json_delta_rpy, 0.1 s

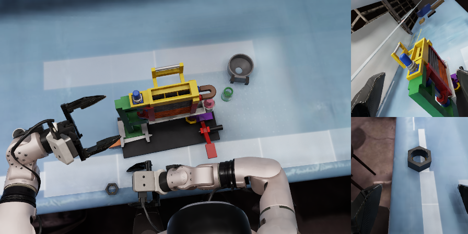R 170 147 21, 1 84 -54, 100 -2 -1, 83. L 288 155 281, 31 -95 -6, -79 -22 -58, 83. Camera 86 37 952, 28 -3 -96, -10 -100 0

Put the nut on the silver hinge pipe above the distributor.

{"right": {"position": {"x": 0.3, "y": 3.3, "z": -0.4}, "rotation": {"roll": 0.2, "pitch": -0.4, "yaw": -0.2}, "grip": 1.00}, "left": {"grip": 1.00}}
